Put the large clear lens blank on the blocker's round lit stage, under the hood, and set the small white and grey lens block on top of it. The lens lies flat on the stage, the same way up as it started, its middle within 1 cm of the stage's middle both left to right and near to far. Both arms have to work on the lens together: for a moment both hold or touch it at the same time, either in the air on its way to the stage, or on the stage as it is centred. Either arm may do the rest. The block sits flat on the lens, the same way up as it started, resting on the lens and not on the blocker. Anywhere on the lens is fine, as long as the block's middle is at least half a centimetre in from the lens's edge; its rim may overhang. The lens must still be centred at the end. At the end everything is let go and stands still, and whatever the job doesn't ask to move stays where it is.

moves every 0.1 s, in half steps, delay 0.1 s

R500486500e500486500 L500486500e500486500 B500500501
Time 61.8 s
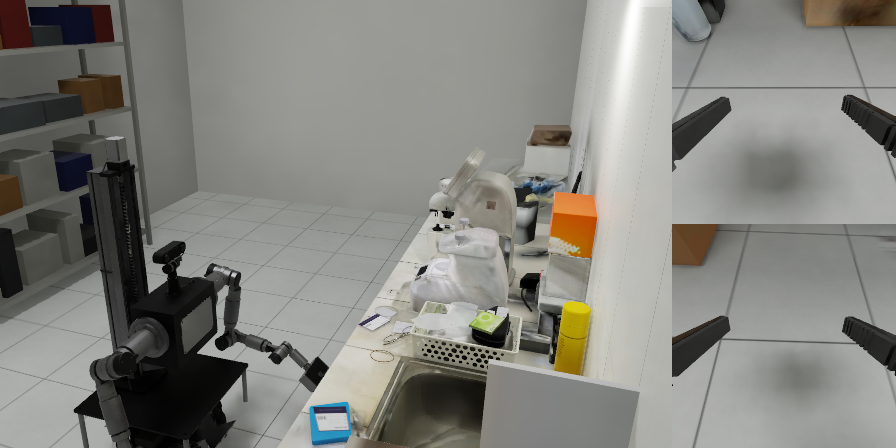C520 R453896612569569477469499405093e331853648 L501904800572565475467499405092e379856847 E500499

R497474499e499472498 L501472504e500472500
R497466499e499464498 L501462504e500464500
R499464498e500464500 L501462502e500464500
R499464498e500464500 L501464502e499464498
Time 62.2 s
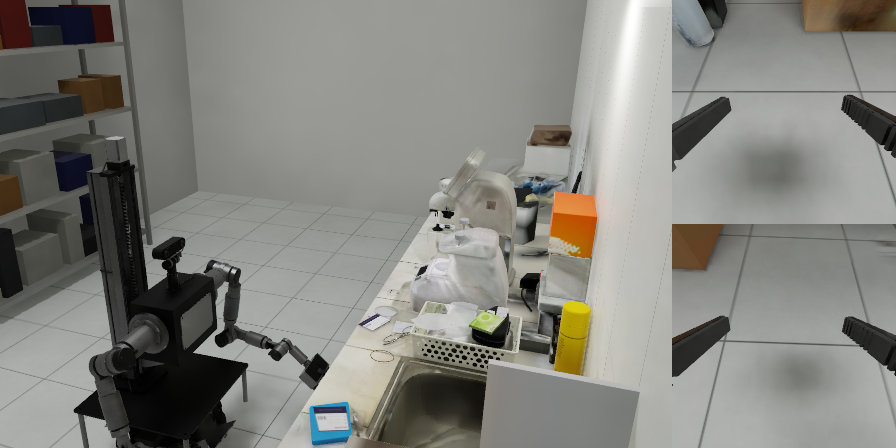C520 R453891613568569477469499405093e331848648 L501899800572565475468499405092e379851847 E500499

R499464498e500464500 L501464502e499464498
R499464498e499464498 L501462502e500464500
R499464498e499464498 L501464504e500464500
R499464498e500464500 L501464504e500464500
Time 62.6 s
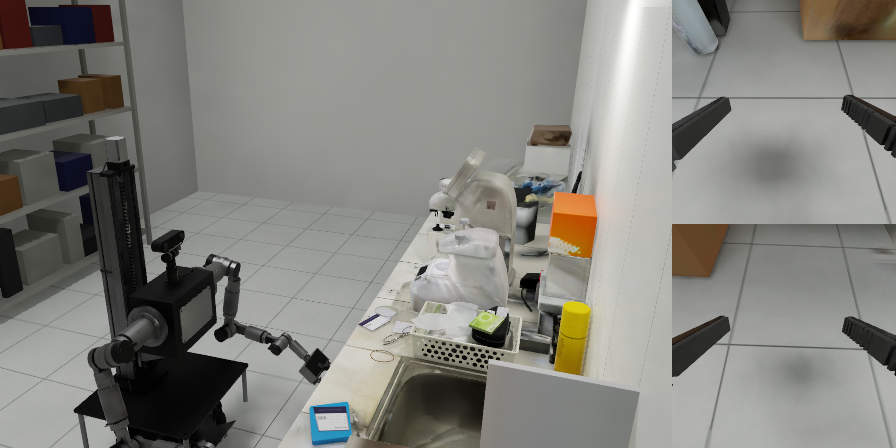C520 R453884613568569477469499405093e331841648 L501892800572565475467499405092e379844847 E500499

R497464499e500464500 L501462502e500464500
R497464499e499464498 L501462502e499464498
R499464498e499464498 L501464502e499464498
R499464498e500464500 L501464502e500464500
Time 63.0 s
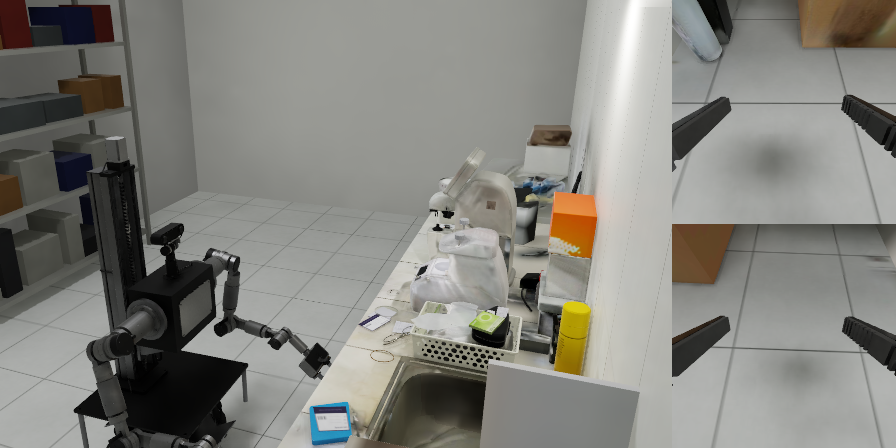C520 R453878613569569477469499405093e331835648 L501886800572565475467499405092e379838847 E500499

R499464498e500464500 L501464502e500464500
R499464498e500462500 L501464504e500464500
R499466498e499462498 L501462504e500464500
R499466498e499464498 L501462502e500464500
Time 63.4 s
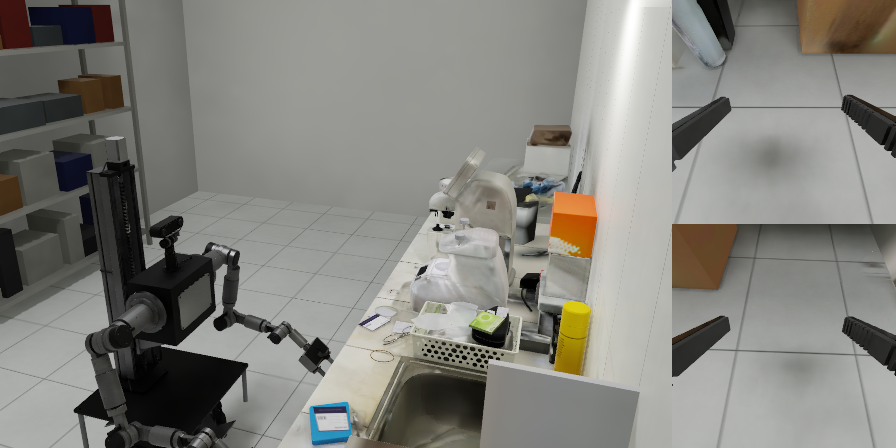C520 R453871613569569477469499405093e331828648 L501879800572565475467499405092e379831847 E500499

R497464499e500464500 L501464502e499464498
R497464499e500464500 L501464502e499464498
R499464498e499464498 L501464502e500464500
R499464498e499464498 L501464502e500464500
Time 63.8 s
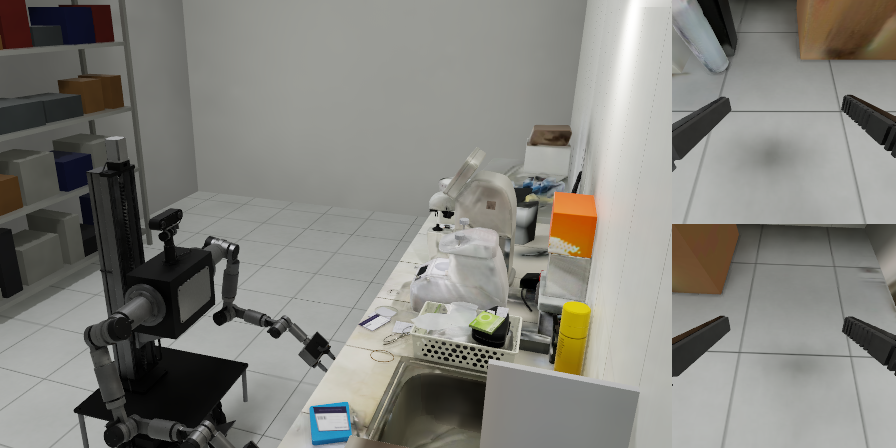C520 R453863613569569477469499405093e331820648 L501871800572565475467499405092e379823847 E500499

R499464498e500464500 L501464502e500464500
R499464498e500464500 L501464502e500464500
R499464498e500464500 L501462504e499464498
R498464501e499464498 L499464504e497464499
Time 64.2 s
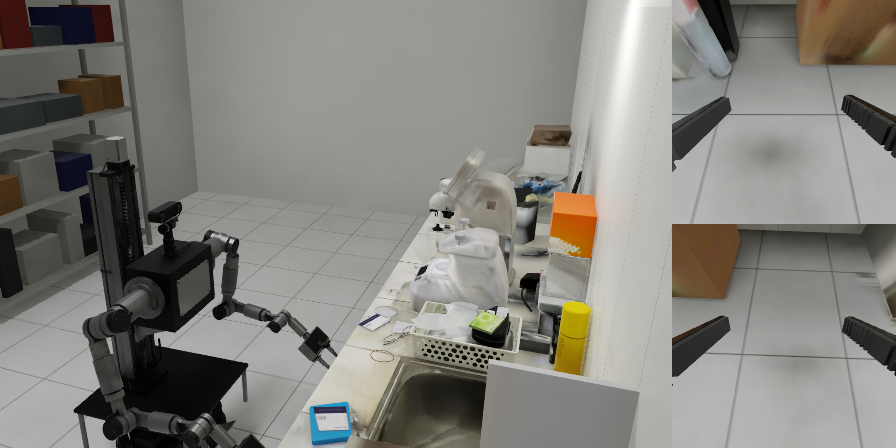C520 R453857613569569477469499405093e331814648 L501865800572565475467499405092e379817847 E500499

R497464499e499462498 L501464502e500462500
R499464498e500462500 L501464502e500462500
R499464498e500464500 L501462502e500464500
R499464498e499464498 L501462502e500464500
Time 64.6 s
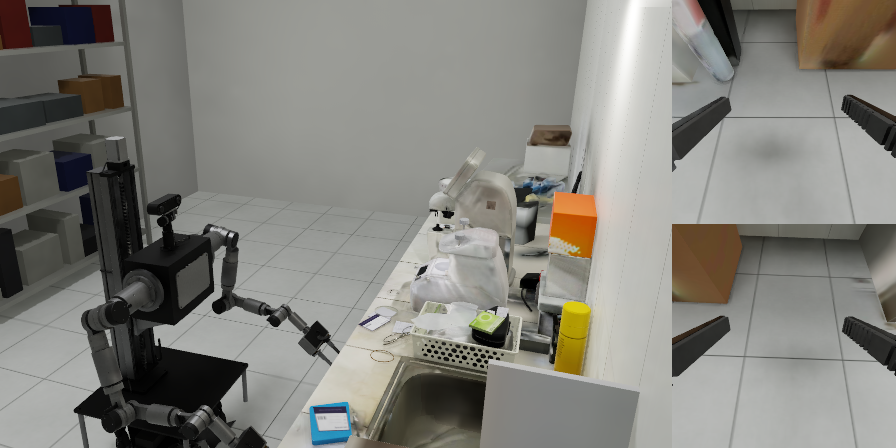C520 R453849613569569477469499405093e331806648 L501857800572565475467499405092e379809847 E500499

R499466498e499464498 L501464504e499464498
R499464498e500464500 L501464504e499464498
R497464499e500464500 L501464502e500464500
R497464499e500464500 L501462502e500464500
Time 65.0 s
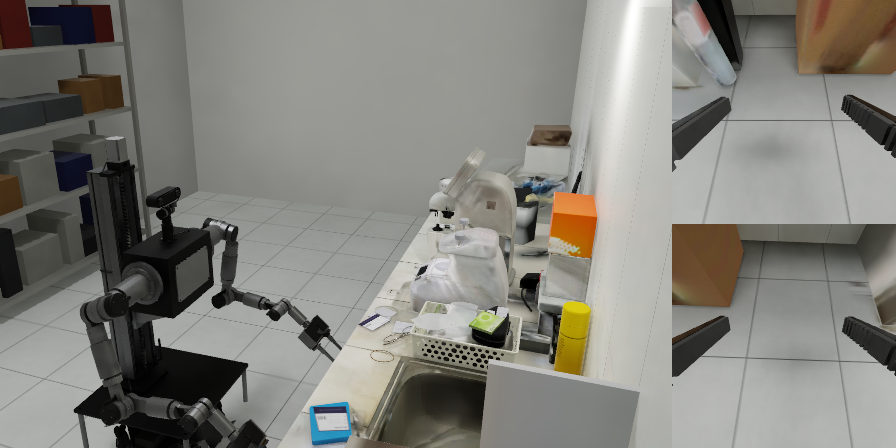C520 R453842613569569477469499405093e331799648 L501850800572565475467499405092e379802847 E500499

R499464498e499464498 L501462502e500464500
R499464498e499464498 L501464502e500464500
R499464498e500464500 L501464504e499464498
R499464498e500464500 L501464502e499464498
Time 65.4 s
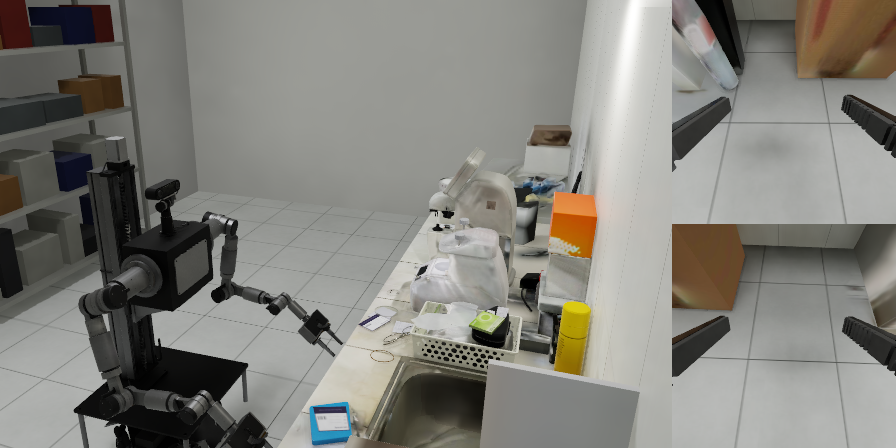C520 R453835613569569477469499405093e331792648 L501843800572565475467499405092e379795847 E500499

R499464498e499464498 L501464502e500464500
R497466499e499464498 L501464502e500464500
R498464501e500464500 L501464502e500464500
R500464500e500464500 L501462504e500464500
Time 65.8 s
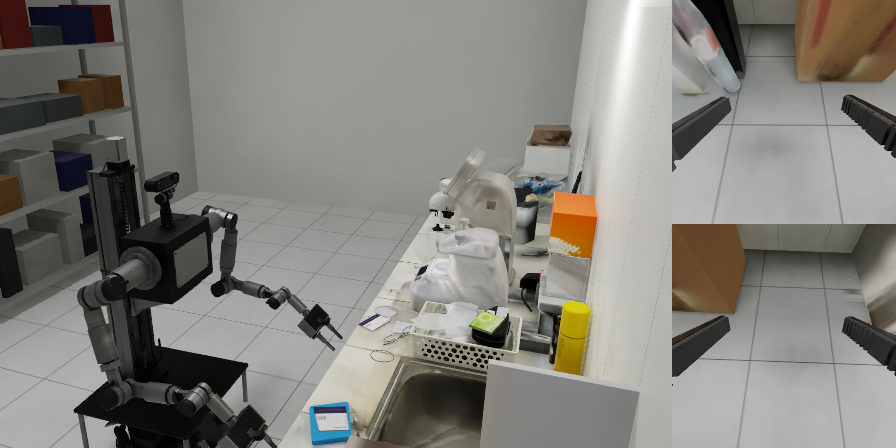C520 R453828613569569477469499405093e331785648 L501836800572565475467499405092e379788847 E500499

R499464498e500464500 L501462504e499464498
R499464498e499464498 L501464502e499464498
R499464498e499464498 L501464502e500464500
R499464498e500464500 L501464502e500464500
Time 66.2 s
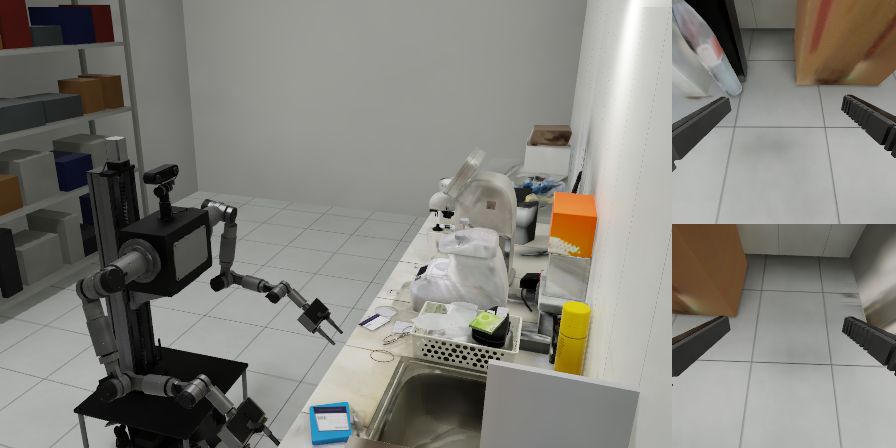C520 R453821613569569477469499405093e331778648 L501829800572565475467499405092e379781847 E500499

R499464498e500462500 L499464503e500464500
R499464498e500464500 L499462503e498464501
R497464499e499464498 L501462502e499464498
R497464499e499464498 L501464502e499464498
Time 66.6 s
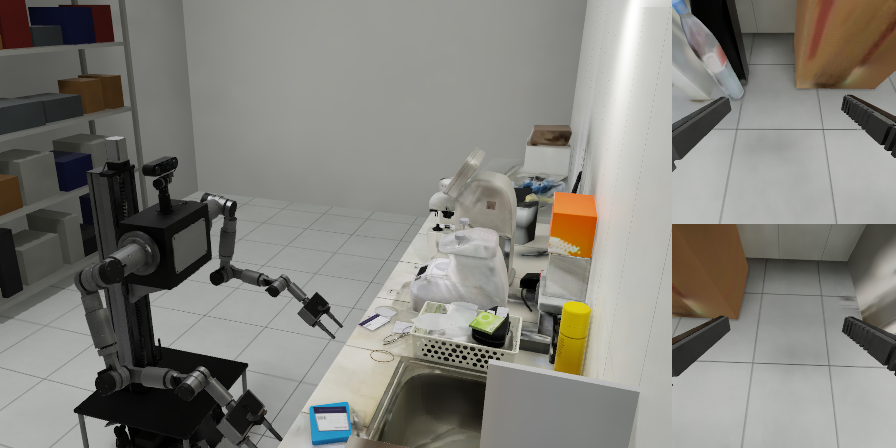C520 R453814613569569477469499405093e331771648 L501822800572564475467499405092e379774847 E500499

R499466498e500464500 L501464502e500464500
R499464498e500462500 L501464504e500464500
R499464498e499462498 L501464504e500464500
R499464498e499464498 L501464502e500464500
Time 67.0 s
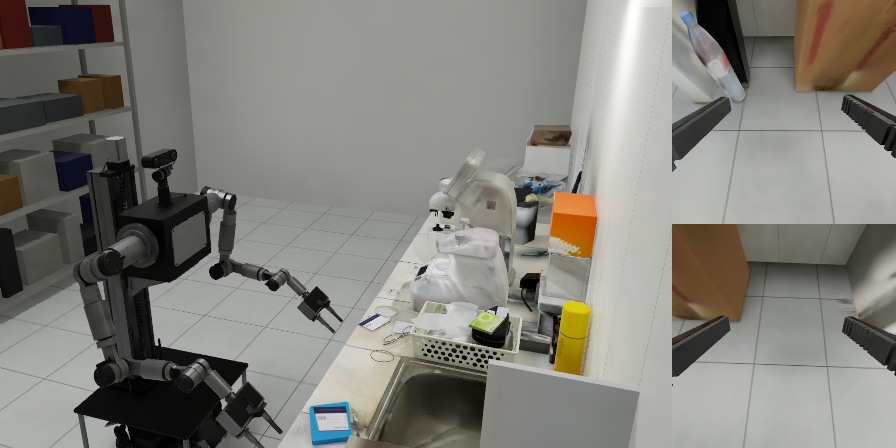C520 R453808613569569477469499405093e331765648 L501816800572565475467499405092e379768847 E500499

R500464500e500464500 L501464502e500464500
R497464499e500464500 L501462502e499464498
R497464499e500464500 L501462502e499464498
R499466498e500464500 L501464502e500464500
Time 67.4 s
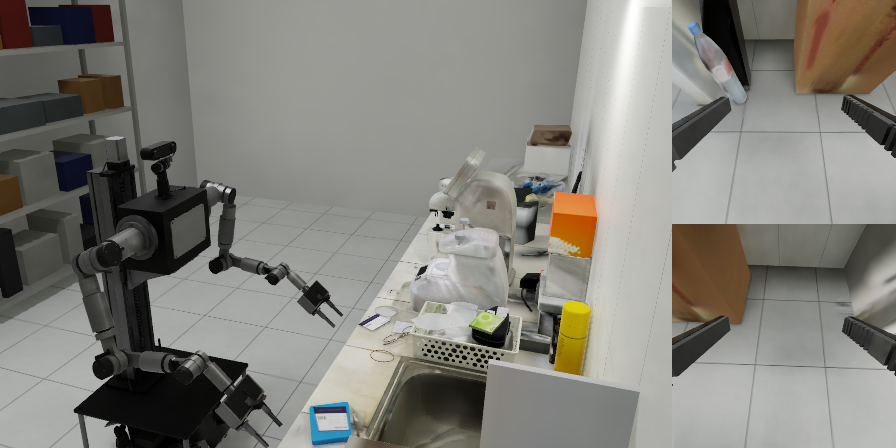C520 R453800613569569477469499405093e331758648 L501808800572565475467499405092e379761847 E500499

R499478498e499476498 L501476504e500476500
R499490498e499488498 L501490504e500490500
Re500496500 Le500496500
Re500496500 Le499496498
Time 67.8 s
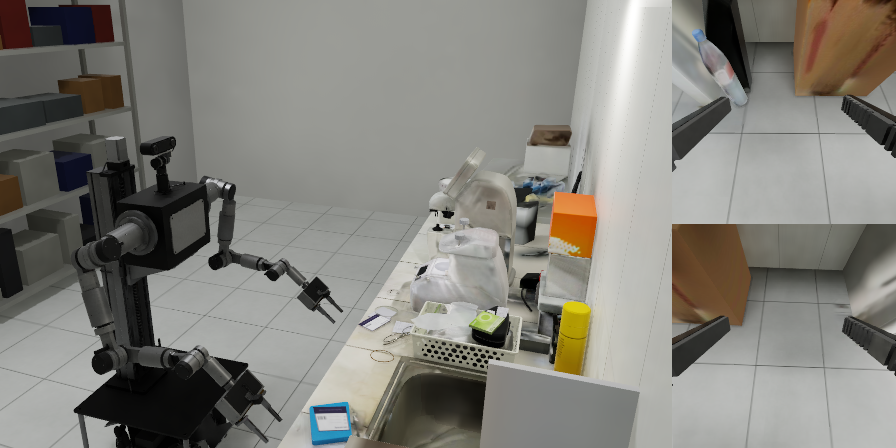C520 R453796613569569477469499405093e331754648 L501804800572564475468499405092e379757847 E500499

Re500496500 Le499496498
Re500496500 Le500496500
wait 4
R500484500e500484500 L500484500e500486500
R500470500e500470500 L500470500e500472500
R500464500e500464500 L500464500e500464500
R500464500e500464500 L500464500e500464500
R500464500e500464500 L501464502e499464498
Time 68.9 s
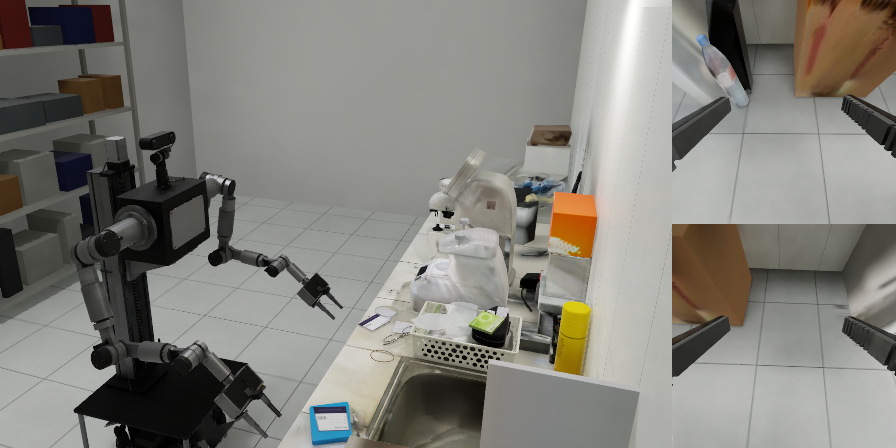C520 R452791613568569477469499405093e331749648 L501799800572565475468499405092e379752847 E500499

R500464500e500464500 L501464502e500464500
R500464500e500464500 L500464500e500464500
R500464500e500464500 L500464500e500464500
R500464500e500464500 L500464500e500464500
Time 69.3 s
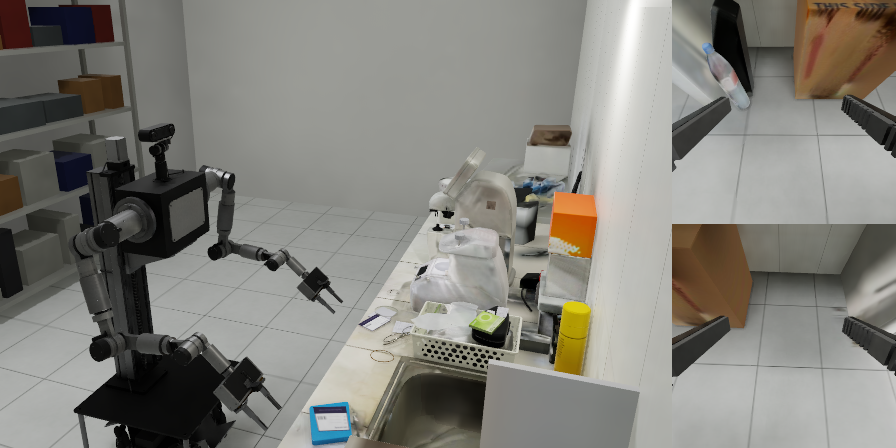C520 R452784613568569477469499405093e331742648 L501792800572565475467500405092e379745847 E500499

R500464500e500464500 L500462500e500464500
R500464500e500464500 L500462500e500464500
R500464500e500464500 L500464500e500464500
R500464500e500464500 L501464502e500464500
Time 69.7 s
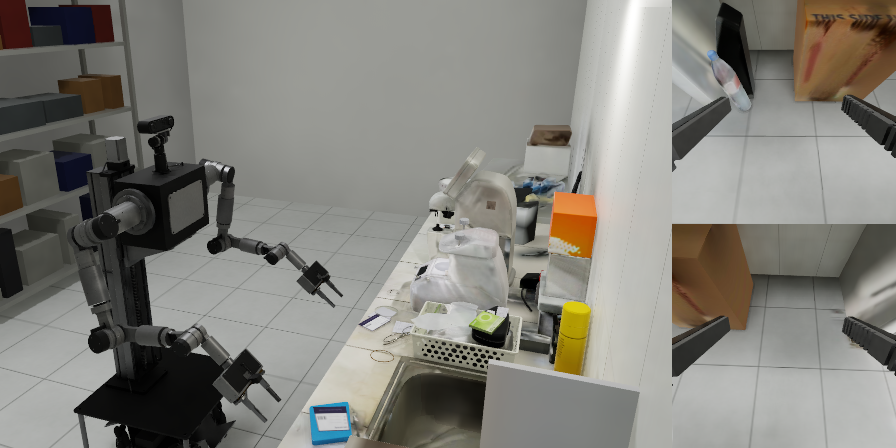C520 R452777613568569477469499405093e331735648 L501785800572565475468500405092e379738847 E500499

R500464500e500464500 L501464502e500464500
R500464500e500464500 L500464500e500464500
R500464500e500464500 L500464500e500464500
R500464500e500462500 L500464500e500464500
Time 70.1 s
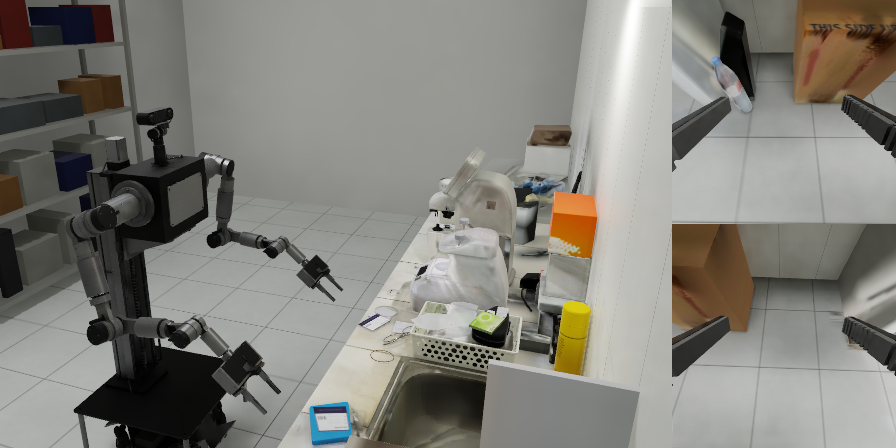C520 R452770613568569477469499405093e331728648 L501778800572565475468499405092e379731847 E500499

R500464500e500462500 L500464500e500462500
R500462500e500464500 L500464500e500464500
R500464500e500464500 L500464500e499464498
R500464500e500464500 L501464502e499464498
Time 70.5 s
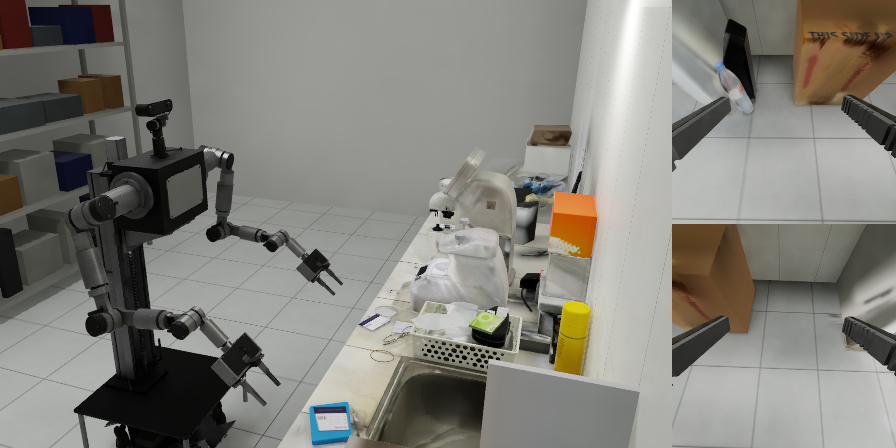C520 R452763613568569477469499405093e331721648 L501771800572565475468500405092e379724847 E500499

R500464500e500464500 L501464502e500464500
R500464500e500464500 L500464500e500464500
R500464500e500464500 L500464500e500464500
R500464500e500464500 L500462500e500464500
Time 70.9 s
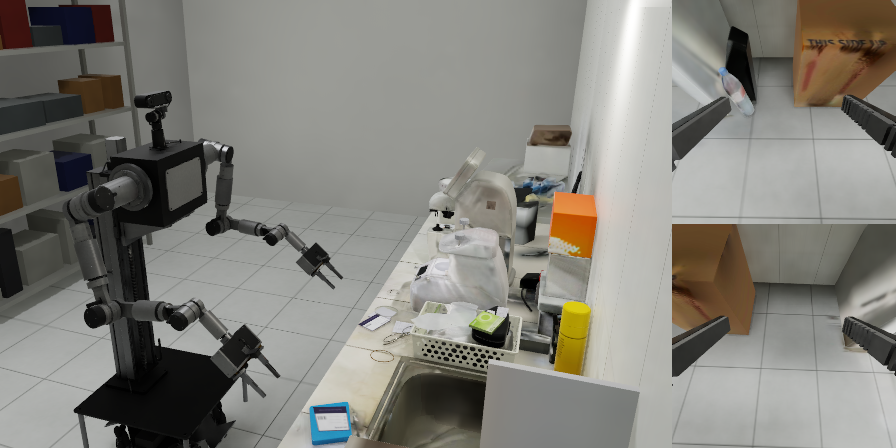C520 R452756613568569477469499405093e331714648 L501764800572565475468500405092e379717847 E500499

R500464500e500464500 L500464500e500464500
R500464500e500464500 L500464500e500464500
R500472500e500472500 L500472500e500472500
R500486500e500486500 L500486500e500486500
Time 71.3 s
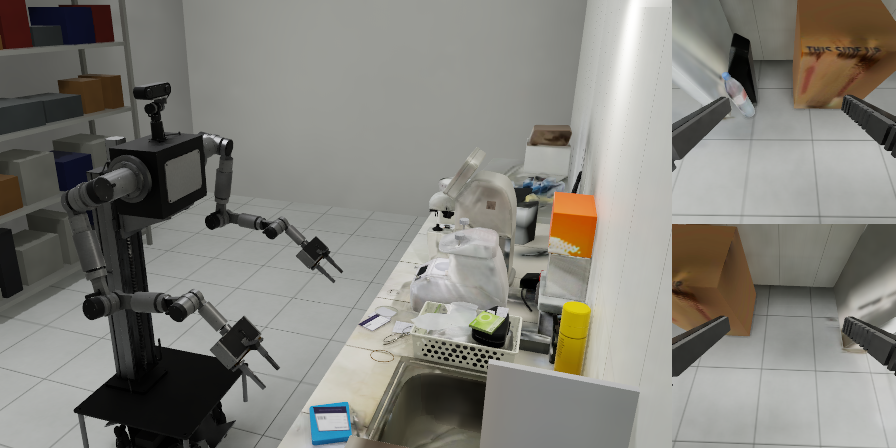C520 R452750613568569477469499405093e331707648 L501757800572565475468499405092e379710847 E500499

R500496500e500492500 Le498492501
Re498492501 Le498492501
Re498492501 Le498492501
Re499492503 Le497492499
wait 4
E500672
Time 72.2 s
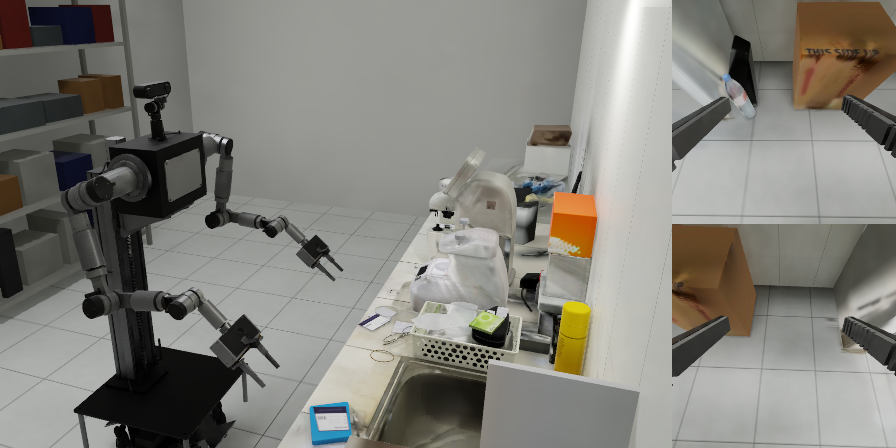C520 R452749613568569477469499405093e331707648 L501756800572565475468499405092e379710847 E500499

E500672
E500629
E500559
E500514
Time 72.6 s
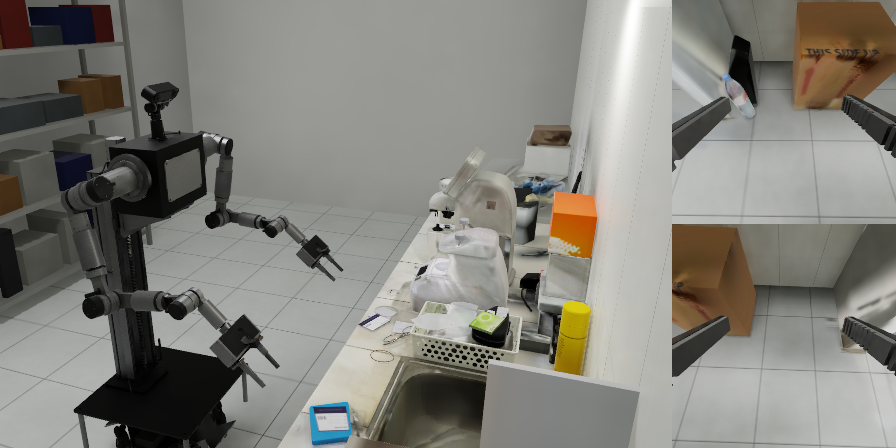C520 R452749613568569477469499405093e331707648 L501756800572565475468499405092e379710847 E500531

hold
hold
R502490512501496502493 L491488490499504498500
R502482525499492504493 L482478478497506497500
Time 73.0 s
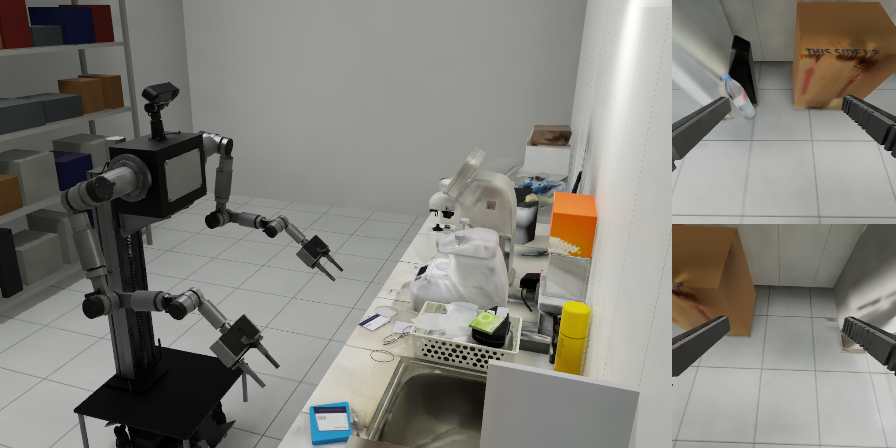C520 R452748613568570478470499405091e332707648 L501756800572564475467500406092e379710847 E500533

R503472541498486507500 L468468460494510496500
R505464555499480509500 L459460450494514494500
R507456565499476509500 L452450442493516492500
R507452572499476511500 L447446435492516490500
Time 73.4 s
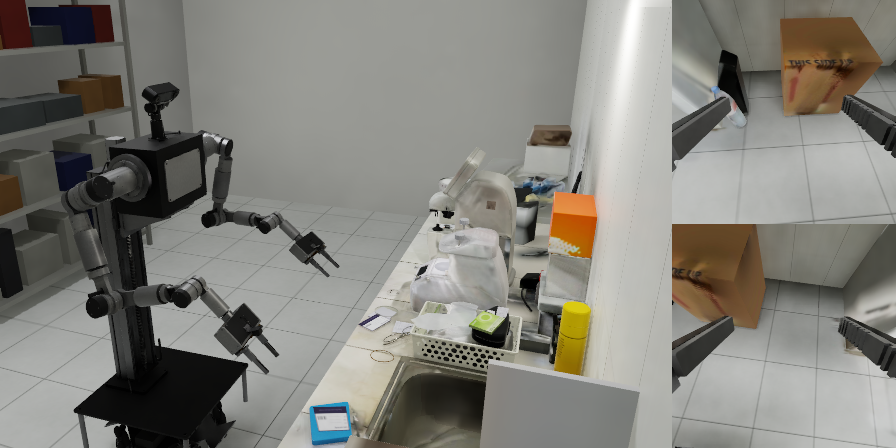C520 R453742622566573485481497402086e335706647 L495747791573559466459497409092e375710848 E500533

R507450573497476511500 L445444434492518490500
R509448573497474511500 L444444432493518492500
R507450573499474511500 L446444431493518492500
R507450573499474511500 L447444433492518490500
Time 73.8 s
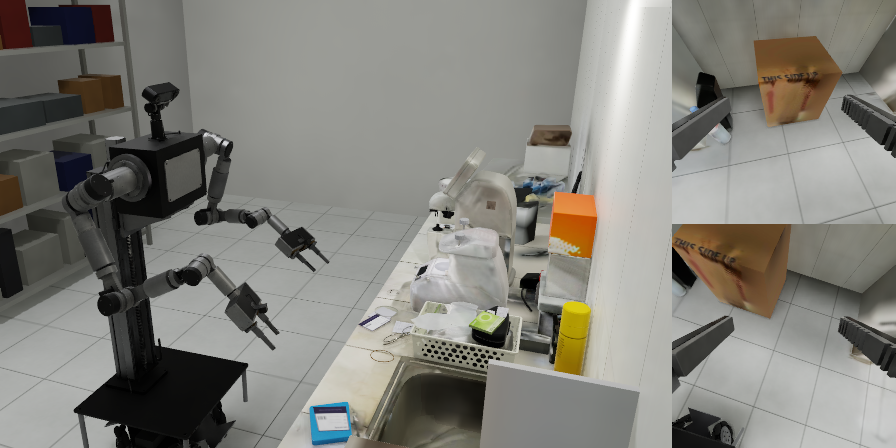C520 R454732638561579496500495400086e344703646 L483735776571552453447496415092e368709849 E500533

R507450573498474513500 L445444434492518490500
R507448573497476511500 L445442434492516490500
R507448573499476511500 L447442433492516490500
R508450575499474511500 L447444433491518492500
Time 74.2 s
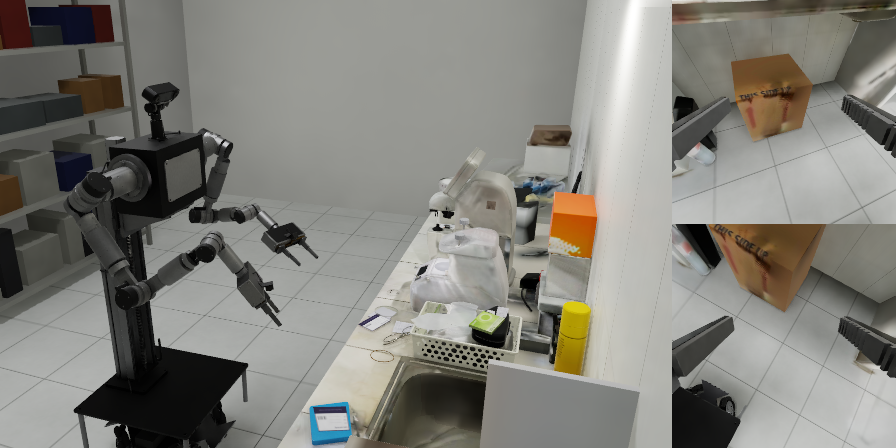C520 R455722653554584506519494402086e357697647 L471723762568544442436497423092e364709848 E500533

R508450575497474511500 L447444433491518492500
R507450573497474511500 L447442433492518490500
R507448573499474511500 L445442434492518490500
R508448575499474511500 L445442434492518490500
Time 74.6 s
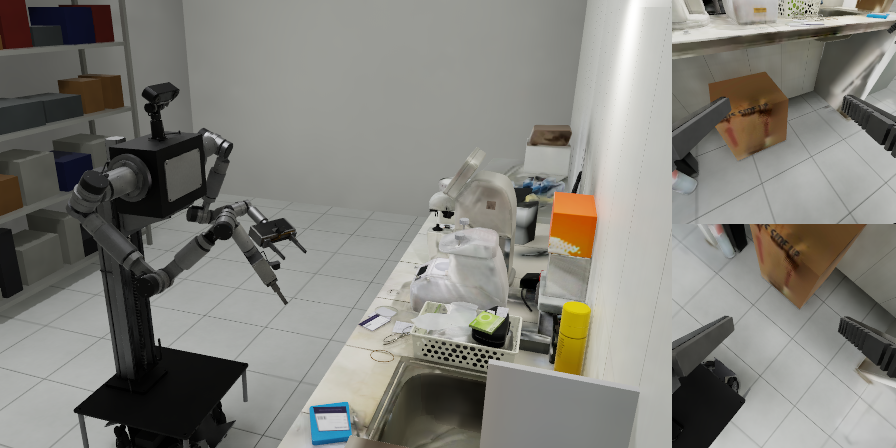C520 R457713667546588513535495407086e369690650 L461712749563536432427497431092e362709846 E500533

R506452570499476511500 L450446438493516492500
R505456561499478509500 L457450445493514492500
R504464549498484507500 L464460455494512494500
R503472541498486507500 L471468463496510495500
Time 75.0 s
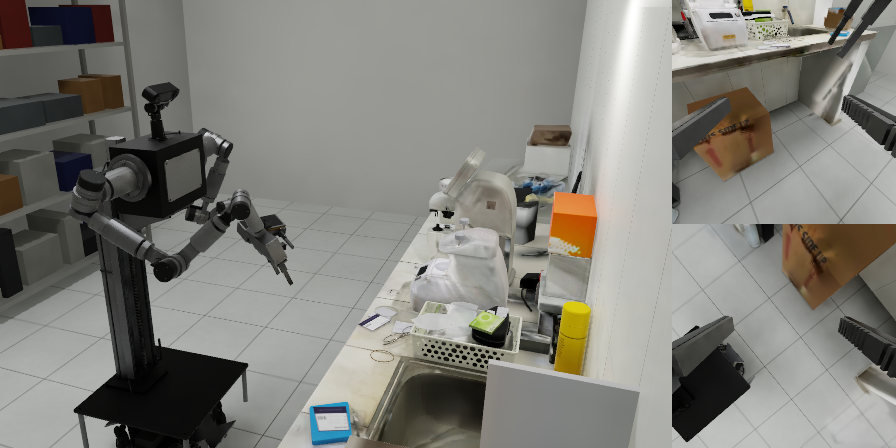C520 R458703682535591520553498415086e381679655 L449701735555529422419498442092e361710843 E500533

R503482528499490504500 L481478475497506497500
R502486520501494502500e511486526 L489484485497504497500
R501492510e505494522 L494492494
R499496504 L497498499
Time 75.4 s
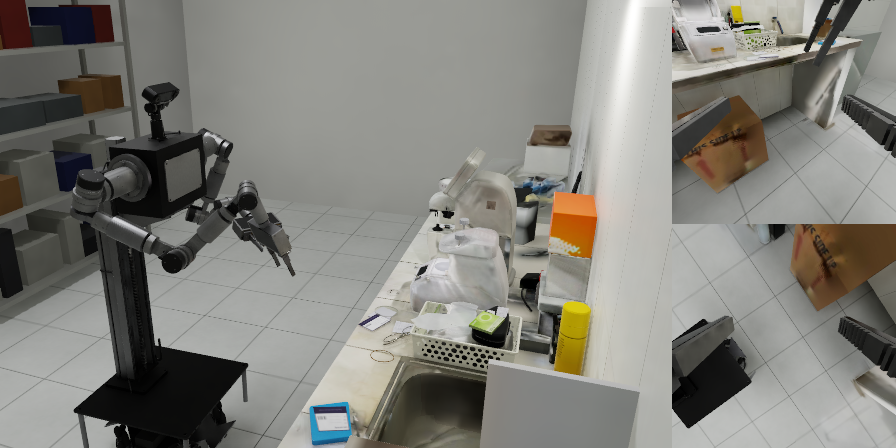C520 R458699688531593521558499419086e384674659 L445697731553526419416499445092e362710841 E500533

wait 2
B505500500
B510499500
B515499500
B518498500
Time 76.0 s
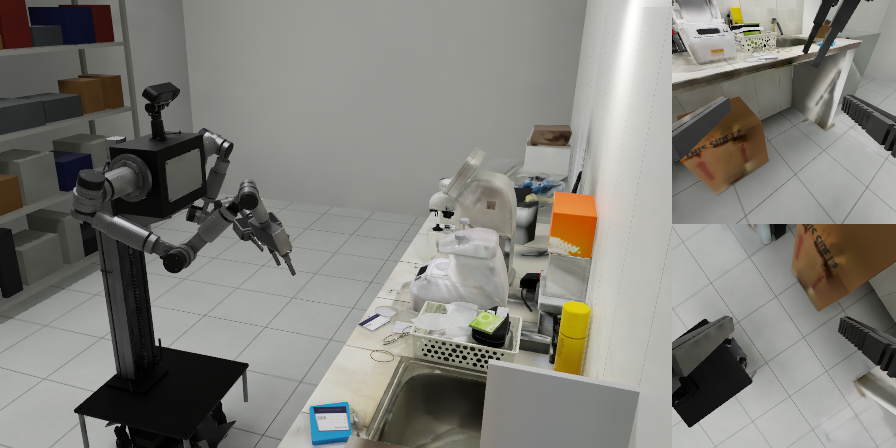C520 R459699688531593522558499419086e386674660 L446697730553525419416499445092e363710841 E500533

B519498500
B519497500
B519497500
B518497500
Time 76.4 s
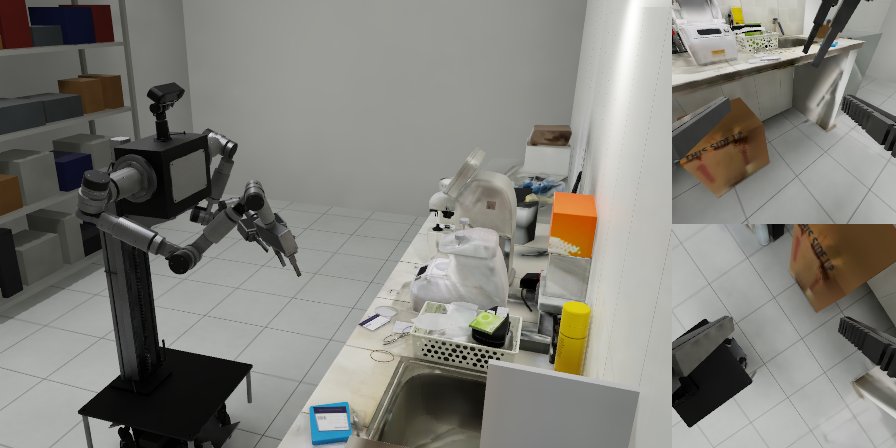C520 R464699686531593522558499419086e390674658 L451697728553525419416499445092e368710839 E500533

B518498500
B518498500
B519498500
B519497500
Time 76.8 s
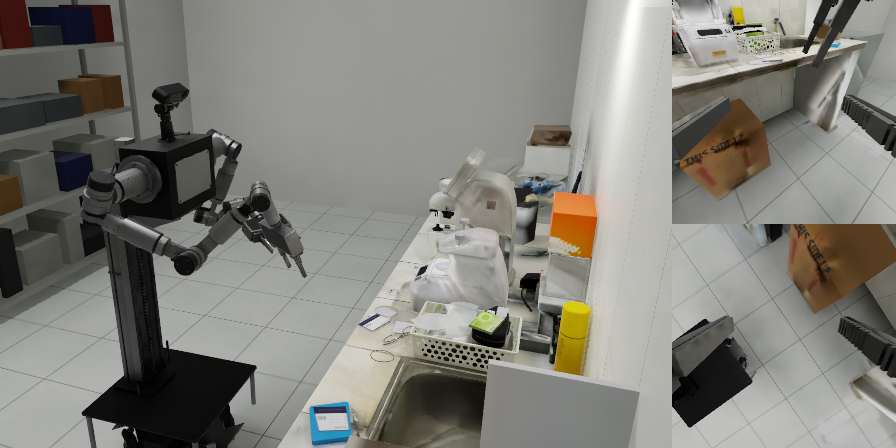C520 R468699684531593522558499419086e395674656 L455697726553525419416499445092e372710837 E500533

B519497500
B519497500
B519498500
B519498500
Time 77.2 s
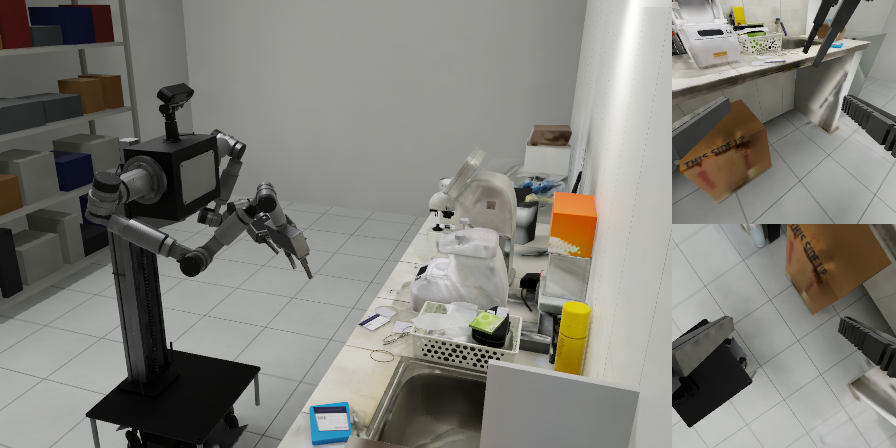C520 R473699682531593522558499419086e399674653 L460697724553525419416499445092e377710835 E500533

B519498500
B519497500
B519497500
B519497500
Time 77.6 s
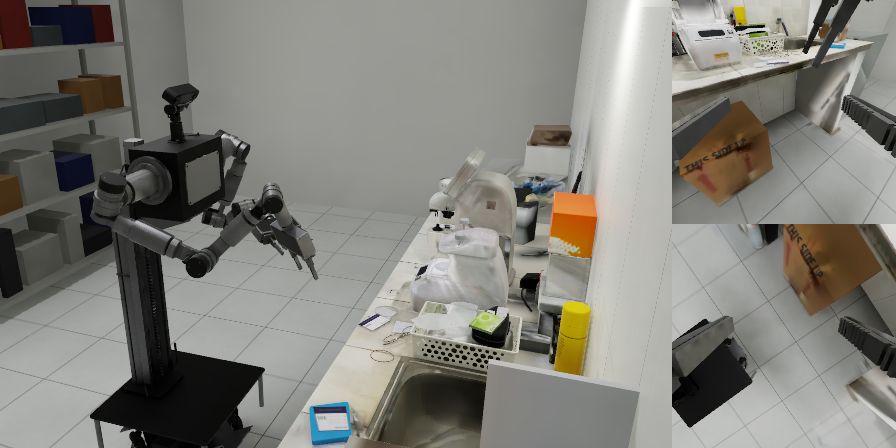C520 R477699680531593522558499419086e404674651 L464697722553525419416499445092e381710833 E500533

B519497500
B518498500
B518498500
B518498500
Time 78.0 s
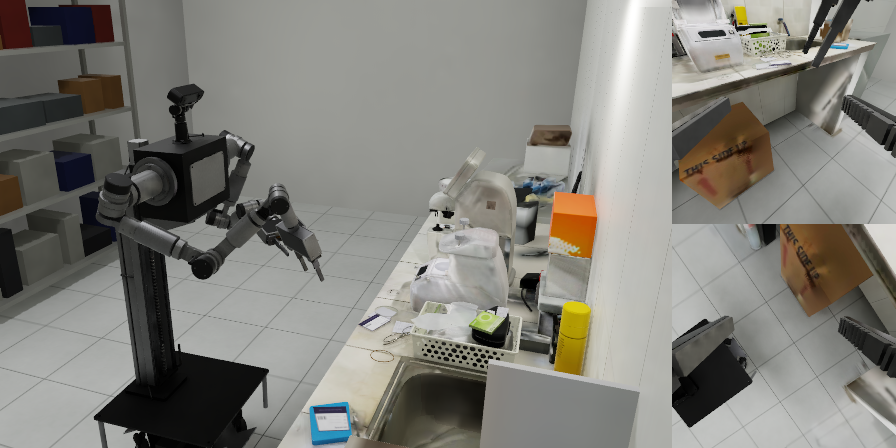C520 R482699678531593522558499419086e408674649 L469697720553525419416499445092e386710830 E500533

B519497500
B519497500
B519497500
B519497500
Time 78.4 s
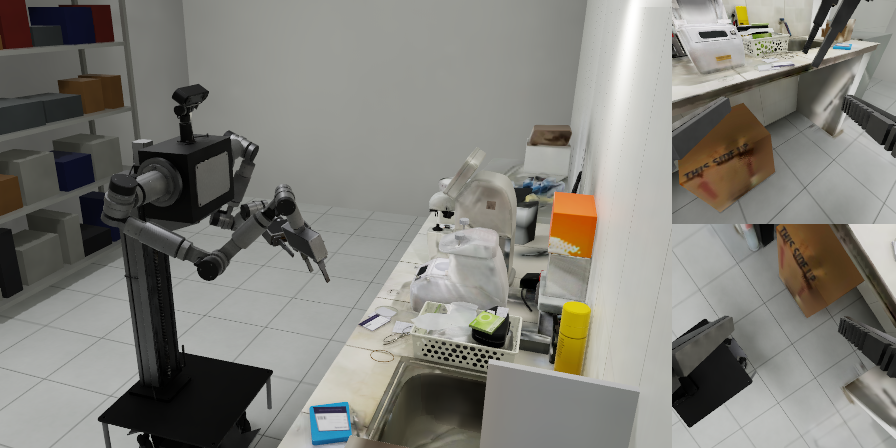C520 R486699676531593522558499419086e412674648 L473697718553525419416499445092e390710829 E500533

B519498500
B519498500
B519498500
B519497500
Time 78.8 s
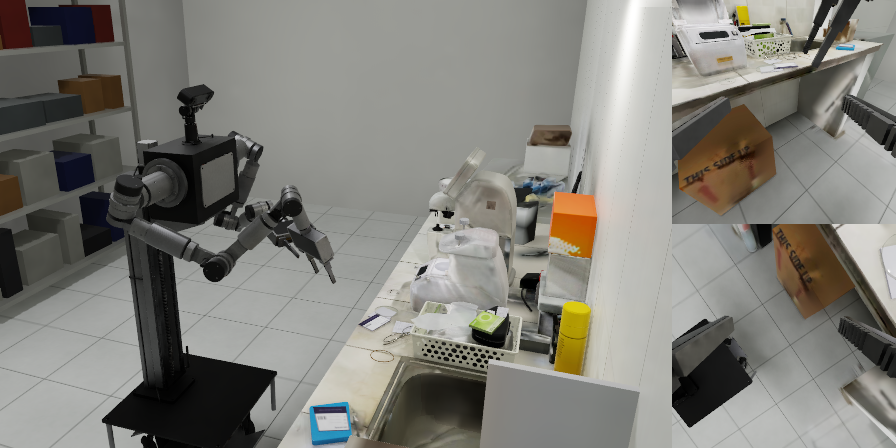C520 R491699674531593522558499419086e417674645 L477697716553525419416499445092e394710827 E500533

B518497500
B518497500
B518498500
B519498500
